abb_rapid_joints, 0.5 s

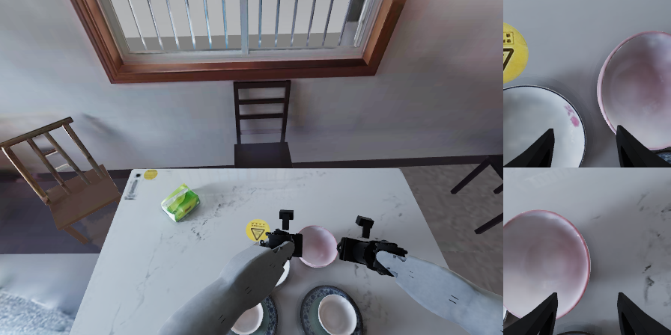R joints -6 -53 46 104 -94 -20 -41, 461 -250 142, 46 12 -88, -15 -97 -20, 51. L joints 10 16 -48 -91 71 41 -48, 481 -62 135, 39 -25 -89, -18 -97 19, 51. Torso joints -100. Base. Camera 157 60 941, 63 0 -78, 0 -100 0
T_ROB_R: MoveAbsJ [-5.9,-53.5,46.1,103.8,-93.7,-20.1,-41.3], vmax, fine, tool0;
T_ROB_R: g_MoveTo 51.3;
T_ROB_L: MoveAbsJ [10.4,16.3,-48.1,-91.4,70.6,41.1,-48.1], vmax, fine, tool0;
T_ROB_L: g_MoveTo 51.0;
Set_torso [-100.0];
Set_base [0.0,0.0,0.0];

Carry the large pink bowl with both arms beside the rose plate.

T_ROB_R: MoveAbsJ [-6.6,-52.5,46.2,102.7,-94.2,-20.8,-41.5], vmax, fine, tool0;
T_ROB_R: g_MoveTo 52.1;
T_ROB_L: MoveAbsJ [12.9,15.4,-50.2,-89.0,72.6,39.7,-48.9], vmax, fine, tool0;
T_ROB_L: g_MoveTo 52.3;
